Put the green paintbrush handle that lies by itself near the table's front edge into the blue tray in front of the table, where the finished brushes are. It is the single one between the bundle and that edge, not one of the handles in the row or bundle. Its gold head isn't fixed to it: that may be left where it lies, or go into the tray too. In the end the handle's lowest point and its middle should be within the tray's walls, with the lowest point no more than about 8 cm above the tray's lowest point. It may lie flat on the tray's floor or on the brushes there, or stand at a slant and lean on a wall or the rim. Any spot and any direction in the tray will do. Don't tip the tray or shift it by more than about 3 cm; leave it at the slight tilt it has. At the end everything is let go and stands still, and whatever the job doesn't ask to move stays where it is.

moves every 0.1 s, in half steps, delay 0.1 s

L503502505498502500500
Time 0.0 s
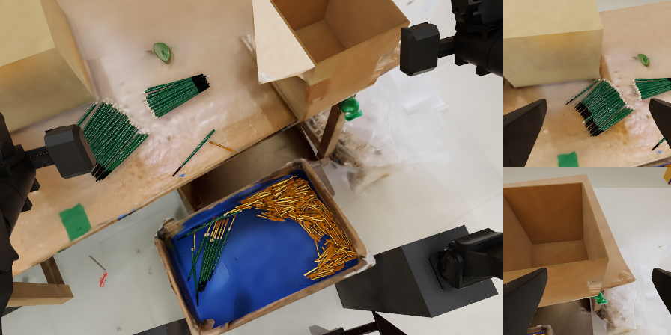C571 R566623348476562575595499531086 L421625304476564573596502529086

L509508515492506500500
L520518530485512501500
L531530543477520503500
L542540554470526503500
L553550560466530504500
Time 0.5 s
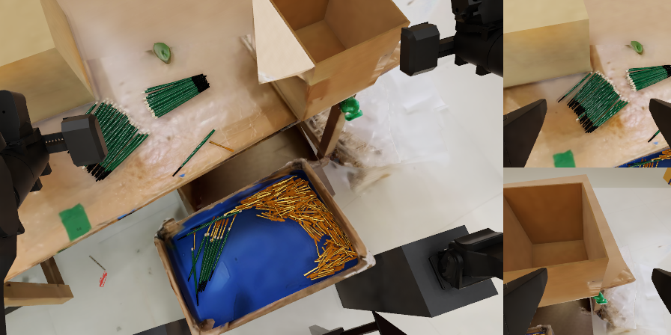C571 R566623348476562575595499531086 L426629310483573566598505519086

L564562565462534503500
L575572564460538505500
L583582557457542506500
L589590551457542506500
L593594541459542506500
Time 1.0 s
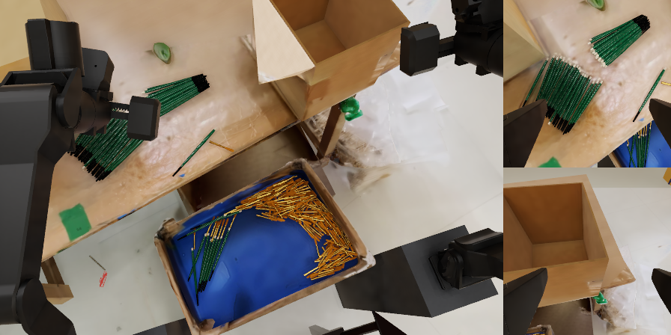C571 R566623348476562575595499531086 L444648325497591541598510484086

L594596529461542507500
L590594518463540507500
L582588508465538508500
L570580499469532507500
L559566496476526504500
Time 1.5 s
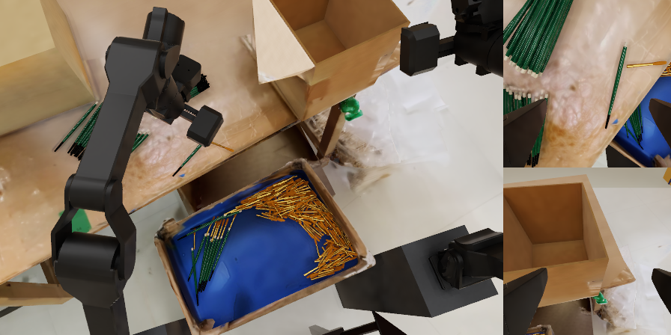C571 R566623348476562575595499531086 L466671329500600509586504449086

L543550494483520504500
L524528496489512503500
L509510498496504501500
hold
hold
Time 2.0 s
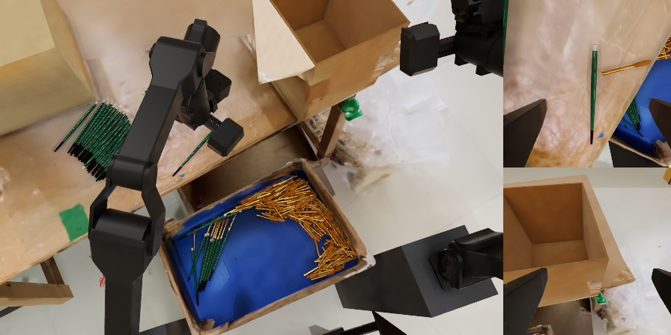C571 R566623348476562575595499531086 L474680328498600497579500439086

hold
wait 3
L496508493500502500476
L489518487500502500476
L488518489500502500489
L490518489500500500485
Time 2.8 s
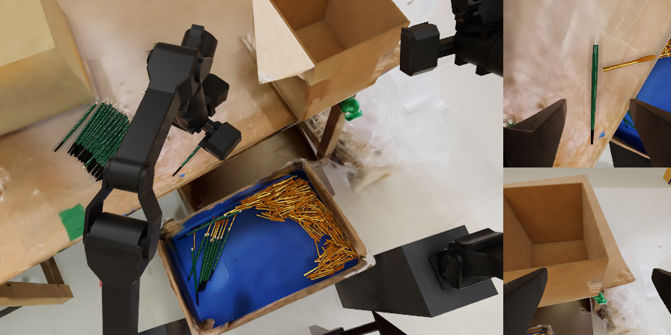C571 R566623348476562575595499531086 L473682326498600497579500439059

L492520490500500500473
L492520490500500500488
L494522492500502500496
L495524495500502500485
L497520495
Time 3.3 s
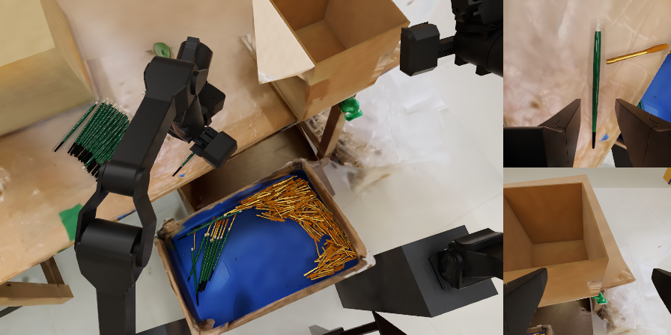C571 R566623348476562575595499531086 L471687324498600498579500438028

L497520497
L496520499
L499514498
L500512498
L500512498
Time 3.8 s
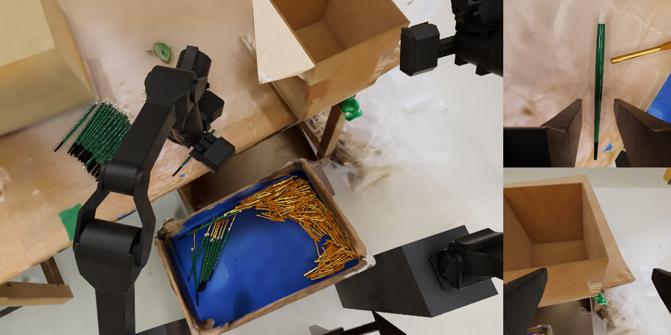C571 R566623348476562575595499531086 L470692323498600498579500438026

L500506500500500500474
L498502500500500500474
L500500500500500500488
hold
hold
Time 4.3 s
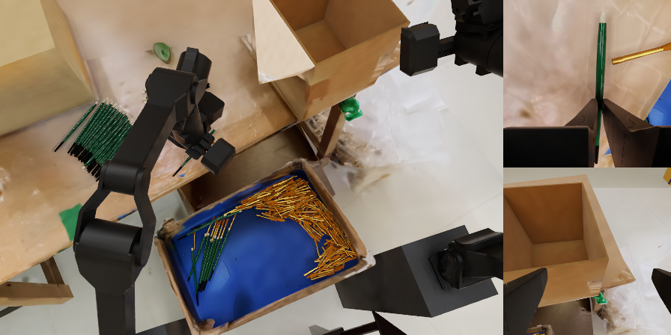C571 R566623348476562575595499531086 L470693323498600498579500438003

hold
L500488500
L500476500
L500470502
L500470500
L500470500
L500472502
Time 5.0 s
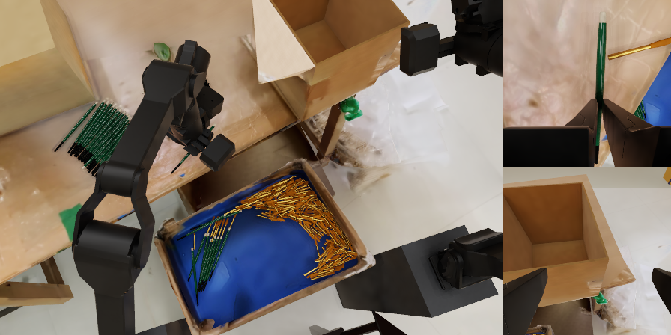C571 R566623348476562575595499531086 L470687323498600497579500438003

L500484502
hold
hold
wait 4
L507500496
L519502480500498500497
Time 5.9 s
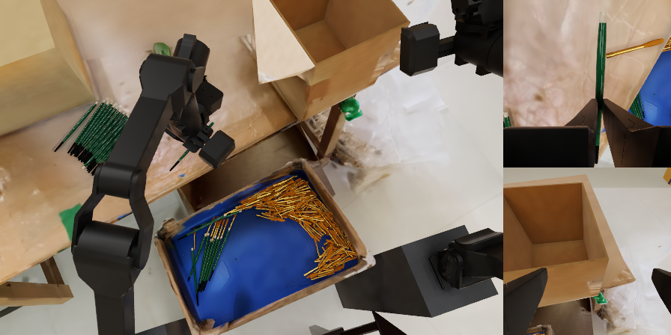C571 R566623348476562575595499531086 L470684323498600498579500438003

L537502460500494500497
L552502441500490500497
L558504424500488500497
L557508411500486500497
L551512401500486500497
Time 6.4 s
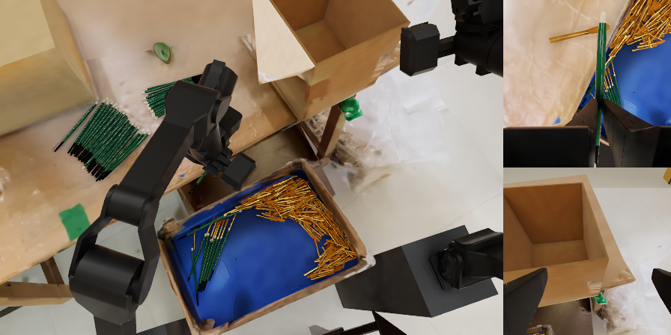C571 R566623348476562575595499531086 L481685310498600498582500443003

L544514397500486500497
L534516403500488500497
L522514417500490500497
L512512435500492500497
L506510458
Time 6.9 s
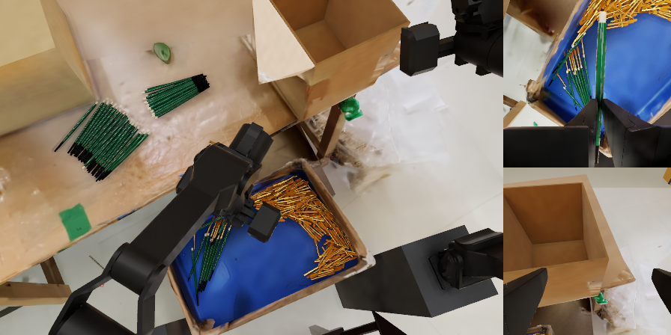C571 R566623348476562575595499531086 L490687289498600498587501451003

L502504482
hold
hold
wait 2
L502510500500496500497
L509536506499492498497
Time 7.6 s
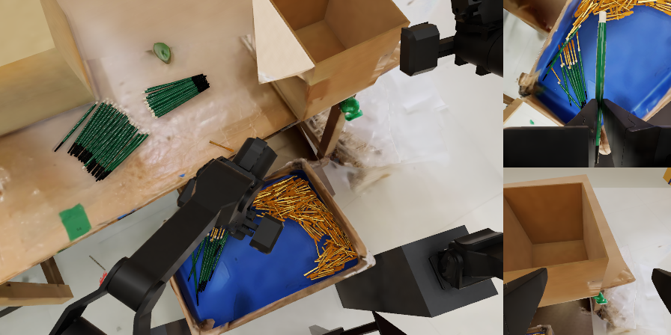C571 R566623348476562575595499531086 L490688284498600498588501453003

L516570510495484497497
L520602511493478496497
L519624505493472496497
L516640494491470496497
L510644484489470495497
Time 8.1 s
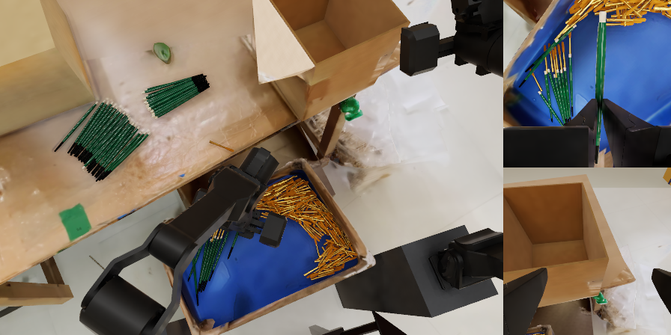C571 R566623348476562575595499531086 L494711286501600493595497469003

L505640472489470495497
L498624465491472496497
L495604464491474496497
L493578469492480498497
L495546480496488499497
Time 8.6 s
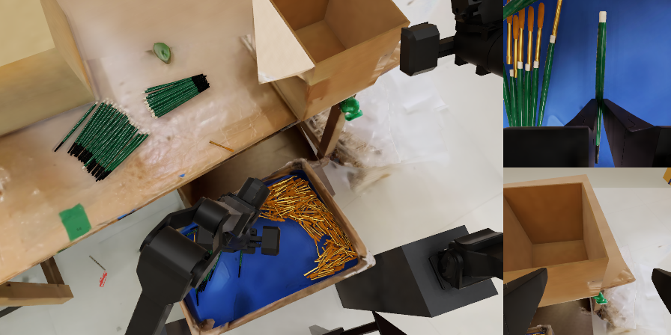C571 R566623348476562575595499531086 L494741278507599486599492493003

L498518491
L500504498
hold
hold
hold
L500500502500500500529
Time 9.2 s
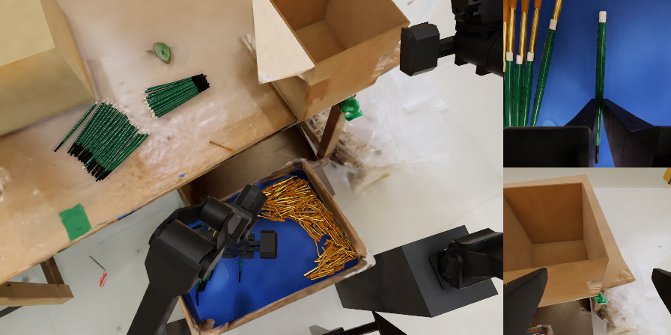C571 R566623348476562575595499531086 L493746277508599485600492497003

L500500500500500500529
L500500500500500500523
hold
hold
hold
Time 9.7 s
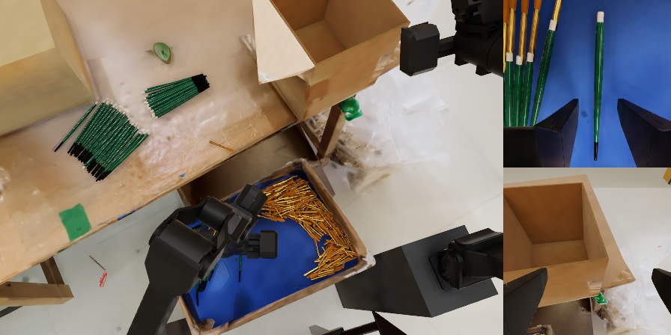C571 R566623348476562575595499531086 L493745277508599485600492497032

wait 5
L501484504
L502442511
L500394516
L495368511
L489374502
L491414496
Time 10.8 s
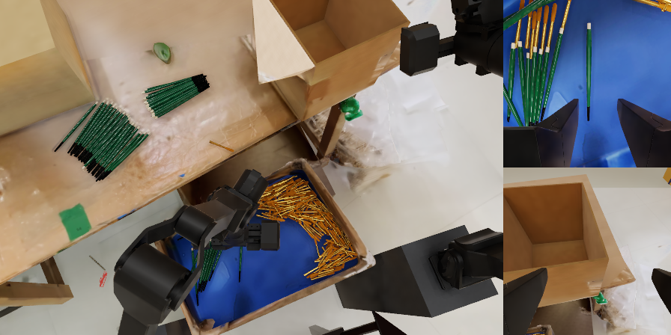C571 R566623348476562575595499531086 L494728279508599485600492497032

L497462497
L500492500
hold
hold
hold
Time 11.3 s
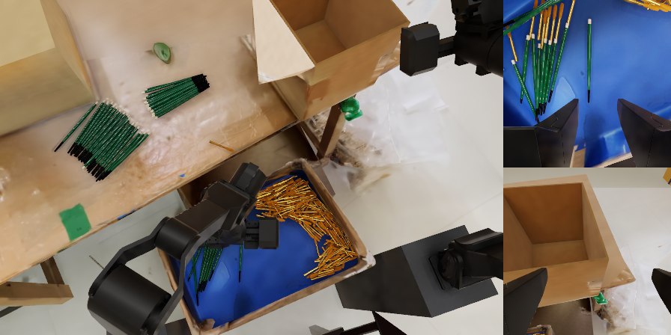C571 R566623348476562575595499531086 L492717279508599485600492497032

hold
hold
hold
hold
hold
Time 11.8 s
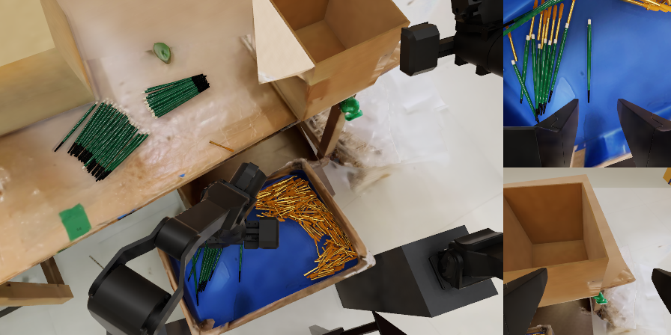C571 R566623348476562575595499531086 L492717279508599485600492497032

hold
hold
hold
hold
hold
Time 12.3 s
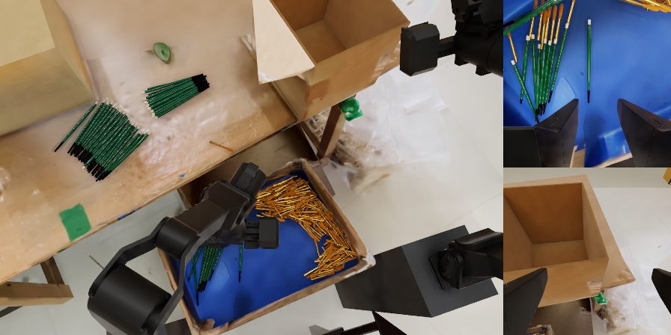C571 R566623348476562575595499531086 L492717279508599485600492497032

done
